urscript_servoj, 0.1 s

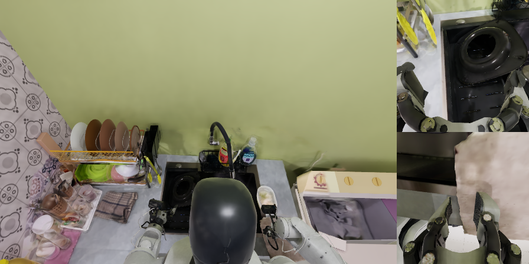R joints -147 -18 136 -142 -11 35 66, 235 -306 44, 21 13 -97, 7 -99 -12, 34. L joints 127 -79 -93 -137 80 -4 -16, 357 241 109, 96 -15 -25, -16 -99 -2, 120. Camera -89 30 1177, 67 3 -74, 3 -100 -2
servoj([-2.5741, -0.3108, 2.3681, -2.4843, -0.1836, 0.6043, 1.1529]) # right
rq_move(182) # right
servoj([2.2092, -1.3711, -1.6245, -2.3858, 1.3928, -0.0632, -0.2731]) # left
rq_move(0) # left

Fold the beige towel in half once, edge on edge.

servoj([-2.5811, -0.2606, 2.3239, -2.4732, -0.1767, 0.6160, 1.1280]) # right
rq_move(184) # right
